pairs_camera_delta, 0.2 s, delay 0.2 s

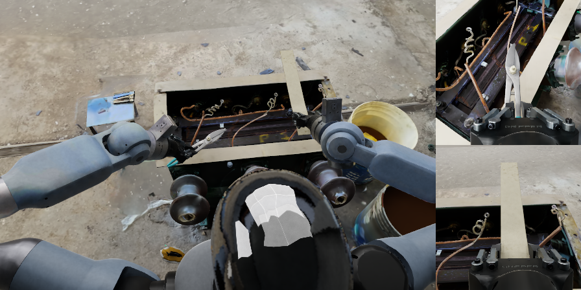R 267 -104 973, -7 -32 94, 100 -6 5, 46. L -75 20 962, 45 9 89, 58 73 -36, 13. Camera 1545, 0 -50 -86

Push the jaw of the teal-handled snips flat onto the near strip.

R: position x=-8 y=+32 z=+52 rotation rx=-2.7 ry=+0.1 rz=-0.6 grip=-46 | L: position x=+35 y=+1 z=+12 rotation rx=-0.7 ry=+7.2 rz=+15.1 grip=-13
